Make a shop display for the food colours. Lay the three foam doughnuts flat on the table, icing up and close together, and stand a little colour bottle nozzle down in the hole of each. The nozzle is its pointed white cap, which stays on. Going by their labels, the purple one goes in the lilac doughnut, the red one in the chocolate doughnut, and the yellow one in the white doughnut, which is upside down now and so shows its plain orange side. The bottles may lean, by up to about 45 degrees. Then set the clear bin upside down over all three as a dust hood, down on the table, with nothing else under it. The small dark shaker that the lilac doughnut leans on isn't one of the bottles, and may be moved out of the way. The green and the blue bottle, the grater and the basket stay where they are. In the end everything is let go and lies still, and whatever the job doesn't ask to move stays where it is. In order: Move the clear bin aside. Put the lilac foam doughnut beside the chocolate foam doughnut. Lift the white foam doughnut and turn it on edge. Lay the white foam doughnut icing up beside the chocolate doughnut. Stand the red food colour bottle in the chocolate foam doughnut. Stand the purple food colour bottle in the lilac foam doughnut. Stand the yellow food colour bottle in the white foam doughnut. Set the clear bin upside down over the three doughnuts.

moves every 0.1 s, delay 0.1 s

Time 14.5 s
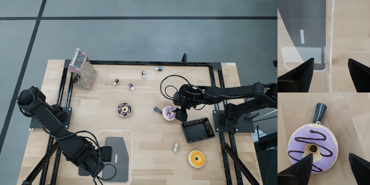C565 R549748341450586508526507596047 L454724274508600501400507506042

R495509501
R495510500
R495509500
R497508500
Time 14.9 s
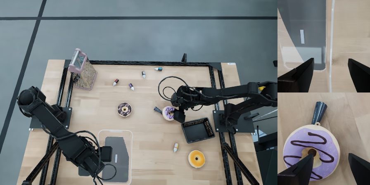C565 R547752341450586508526507596046 L454724274508600501400507506042

R497506500
R497506500
R498505500
R499502501500500500470
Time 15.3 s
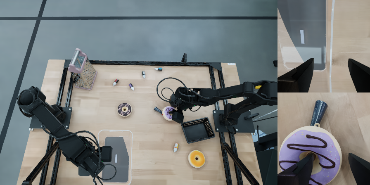C565 R546754341450586508526507596046 L454724274508600501400507506042

R500501500500500500470
R500500500500500500480
R501501500500500500485
R500499500500500500486
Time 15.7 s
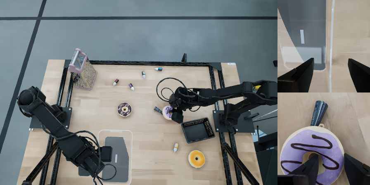C565 R546754341450586508526507596031 L454724274508600501400507506042

R501497500500500500486
R500491500
R500487500
R500488500
